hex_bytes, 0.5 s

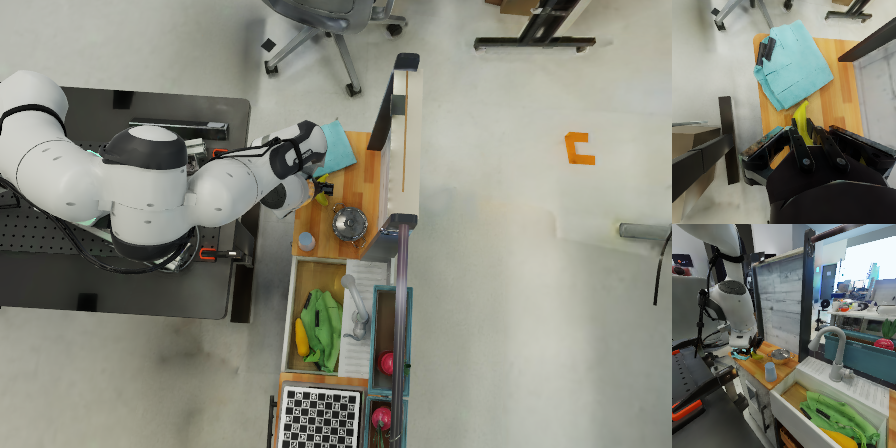R -47 1278 403, 27 90 34, 96 -22 -17, 23. Camera 1318, 0 98 22, 100 0 0

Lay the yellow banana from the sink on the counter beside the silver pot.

7CC7E087480E7FB7F6FFF
